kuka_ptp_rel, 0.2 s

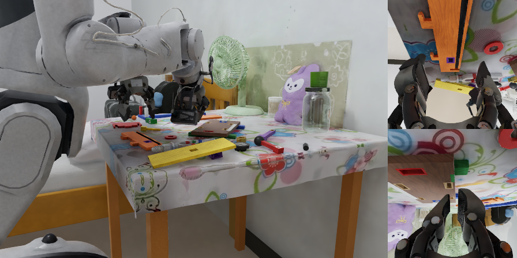R joints -79 -82 55 -102 99 8 -69, 365 10 51, 35 37 -86, -71 70 1, 10. L joints 80 -68 -38 -121 -109 25 87, 194 25 66, 5 -25 -97, 99 14 1, 68. Camera -22 -813 207, 41 89 -20, 91 -42 0

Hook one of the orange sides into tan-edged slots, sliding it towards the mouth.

R: PTP_REL {A1 -0.06, A2 0.10, A3 0.08, A4 -0.06, A5 0.09, A6 -0.02, A7 -0.05}
R: GRIP(9.7)
L: PTP_REL {A1 -8.73, A2 2.25, A3 8.77, A4 2.39, A5 -4.66, A6 -7.29, A7 -0.17}
